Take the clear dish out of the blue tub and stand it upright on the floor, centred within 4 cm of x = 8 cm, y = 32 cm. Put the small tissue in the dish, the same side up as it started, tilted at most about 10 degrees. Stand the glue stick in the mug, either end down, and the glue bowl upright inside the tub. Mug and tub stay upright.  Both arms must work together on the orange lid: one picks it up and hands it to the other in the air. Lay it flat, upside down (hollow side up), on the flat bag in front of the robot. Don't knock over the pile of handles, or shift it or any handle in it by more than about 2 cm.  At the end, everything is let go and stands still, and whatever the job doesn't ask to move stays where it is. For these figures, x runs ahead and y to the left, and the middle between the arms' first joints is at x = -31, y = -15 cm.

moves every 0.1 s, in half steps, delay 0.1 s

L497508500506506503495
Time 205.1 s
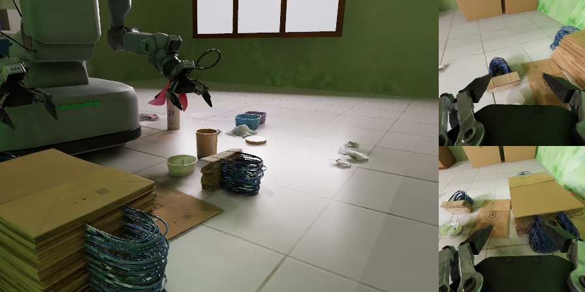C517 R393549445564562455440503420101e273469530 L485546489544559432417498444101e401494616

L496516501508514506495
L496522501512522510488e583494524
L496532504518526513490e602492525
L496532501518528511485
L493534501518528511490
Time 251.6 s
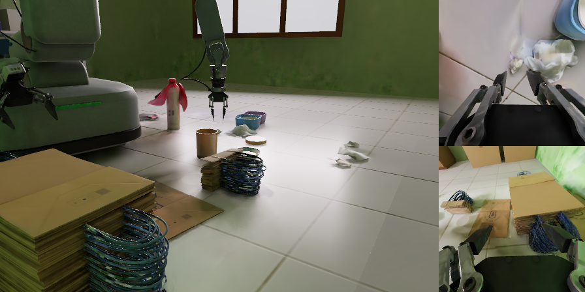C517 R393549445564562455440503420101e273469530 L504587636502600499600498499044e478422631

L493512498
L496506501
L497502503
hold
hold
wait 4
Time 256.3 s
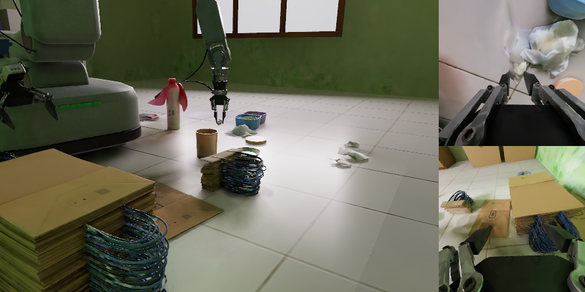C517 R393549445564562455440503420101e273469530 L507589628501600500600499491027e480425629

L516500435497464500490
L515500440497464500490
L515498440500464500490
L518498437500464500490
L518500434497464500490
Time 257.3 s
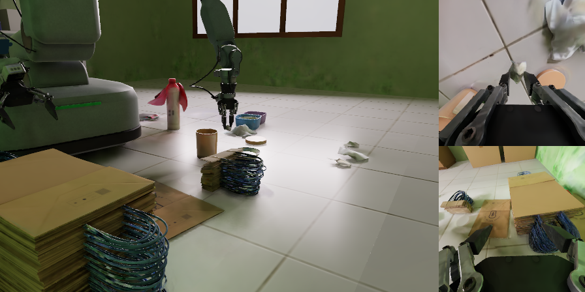C517 R393549445564562455440503420101e273469530 L514589600502600500582499557027e483431625

L516498441500464500490
L516498441499464501490
L520498443500464500490
L520500446501464499490
L519500441499464499490
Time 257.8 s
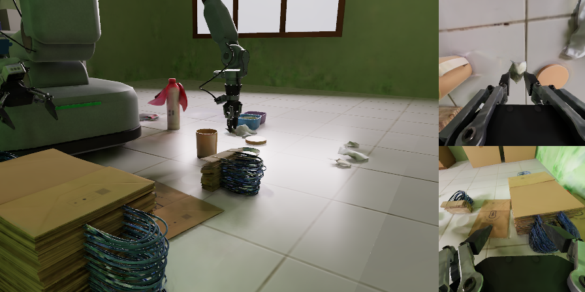C517 R393549445564562455440503420101e273469530 L518588586501600501557499582027e485435620

L518498443500464500490
L520498446500464500490
L520498443499464499490
L520498446501464499490
L519498444500464500490
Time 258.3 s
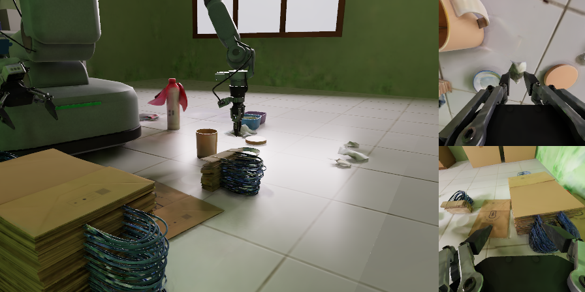C517 R393549445564562455440503420101e273469530 L521588572501600502526498597027e488441614

L520498440499464499490
L520500448501464499490
L519500447500466500490e502532476
L517500451500468500490e499530479
L514504459500470500490
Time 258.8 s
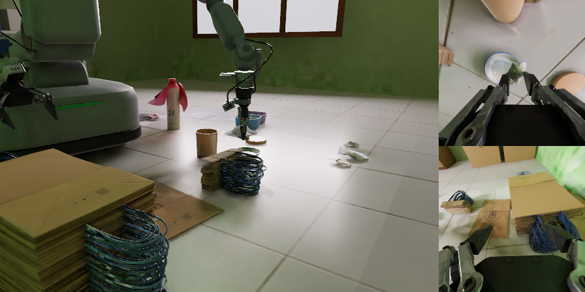C517 R393549445564562455440503420101e273469530 L525587557501600501494499600027e489447607

L510514466500476500490
L509520472500480500490
L505526485501486501490
L503526494501492501490
L500518503
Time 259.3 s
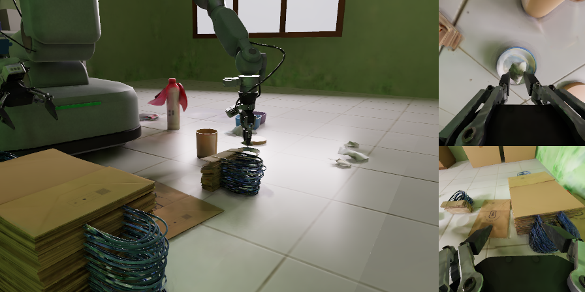C517 R393549445564562455440503420101e273469530 L526592550501600501478499598027e489453601

L500516503
L499518501
L496518501500498500490
L496512504
L496512504
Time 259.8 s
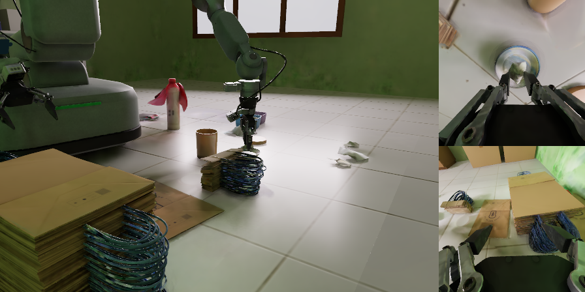C517 R393549445564562455440503420101e273469530 L527595550501600501477499597027e489455599

L497516503
L496516504
L496510507
L497506506
L496504504
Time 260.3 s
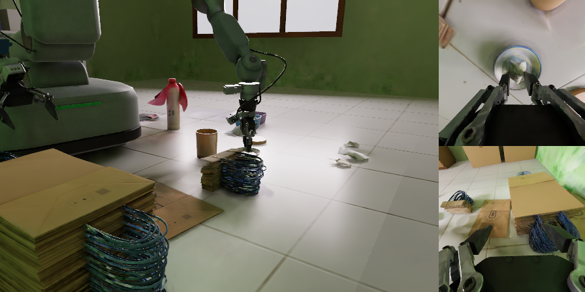C517 R393549445564562455440503420101e273469530 L527597550501600501477499597027e489456598

L494504503
L494504503
L494504503
L496502501
hold
hold
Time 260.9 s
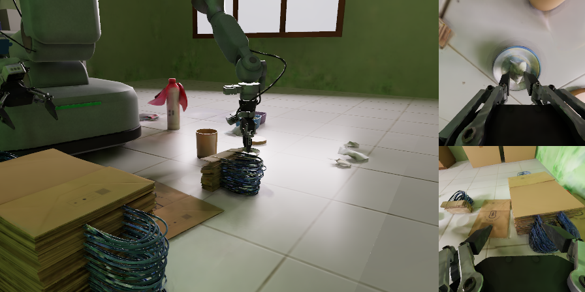C517 R393549445564562455440503420101e273469530 L526597550501600501477499597027e489456598

L499502501500500500521
L500502500500500500521
L500500500500500500516
L500500500500500500505
hold
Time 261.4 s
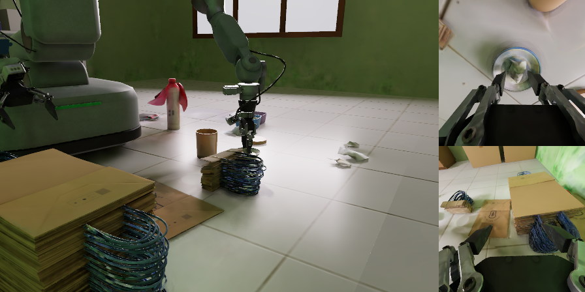C517 R393549445564562455440503420101e273469530 L526597550501600501477499597046e489456599

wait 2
L501474501
L501450501
L508444512496484501505
L509452522490470504505
L513474537490464504507
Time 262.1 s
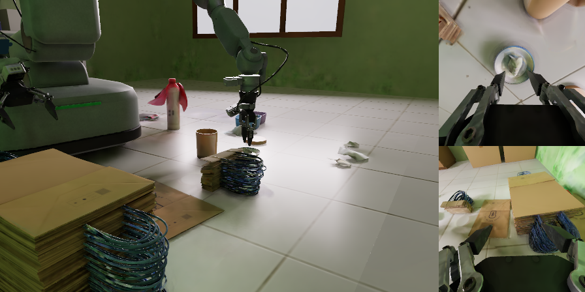C517 R393549445564562455440503420101e273469530 L527588553499600498466501594050e489451605

L513494540491464503505
L509504539493466504507
L513502543493464504505
L517502544491464503507
L515504543491464503505
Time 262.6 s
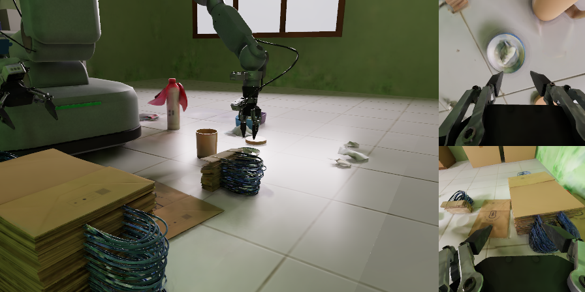C517 R393549445564562455440503420101e273469530 L528588562497599489437507578059e486447612

L514504544493464504508
L515504543493464504506
L517504544491464503507
L515504546491464503505
L515504546493464504507
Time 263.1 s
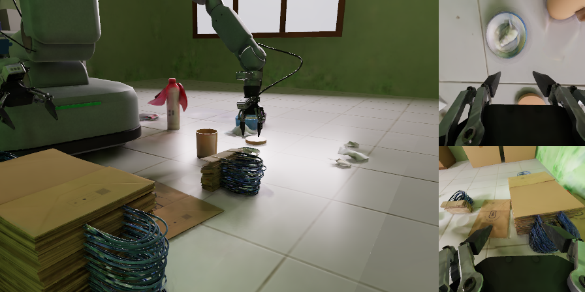C517 R393549445564562455440503420101e273469530 L531589570498598480415509552069e484446617

L517504544493464504505
L517504544491464503507
L515504549491464503505
L514504547493464504508
L515504546493464504506
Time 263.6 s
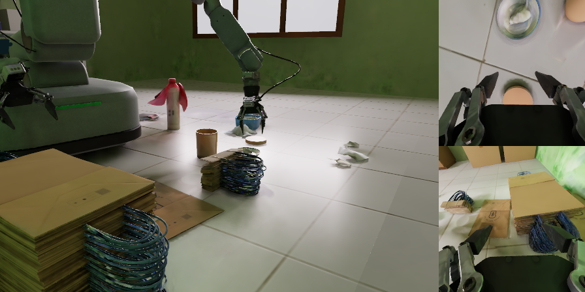C517 R393549445564562455440503420101e273469530 L534590579502596472402508520079e481446621

L517504544494464503508e484508518
L515504546494466503505e484508518
L514502542490464504507
L513504546491464503505
L513504543493466504507
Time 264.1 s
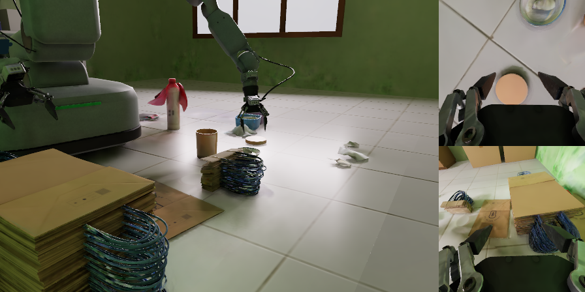C517 R393549445564562455440503420101e273469530 L537590587509594466401506490088e479447624

L511504539493470504505
L509502524496484501500
L502504520499486501500
L507502516496480501500
L505502517496486501500
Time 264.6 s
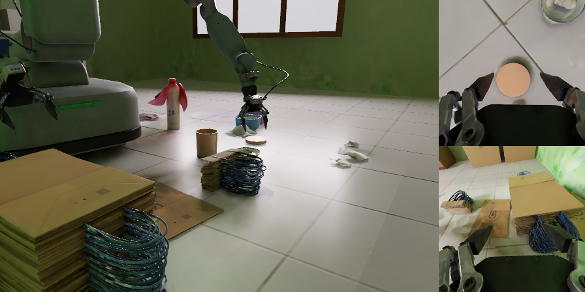C517 R393549445564562455440503420101e273469530 L540591594515592464406502467094e477448626

L505502517496488501505
L505502514496486501505
L502502514499486501500
L503502509499492501500
L504500507497492500500
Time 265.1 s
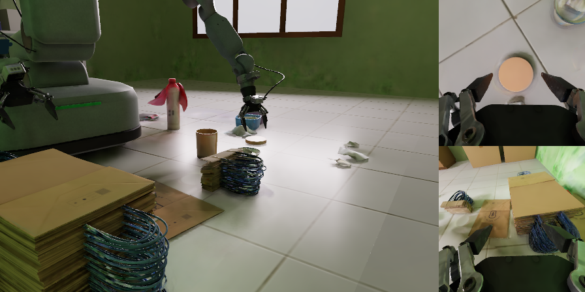C517 R393549445564562455440503420101e273469530 L541591598517592464409500458098e476448627

L507500510496488501500
L503500509499492501500
L501500504
hold
hold
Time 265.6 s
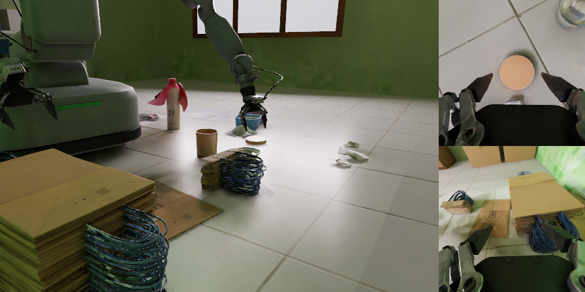C517 R393549445564562455440503420101e273469530 L541591599518591463412499453098e475450627

L504498499
L504498499
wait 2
L500520494
L498540489
L493548487
L499544499
L504534507
L503526506
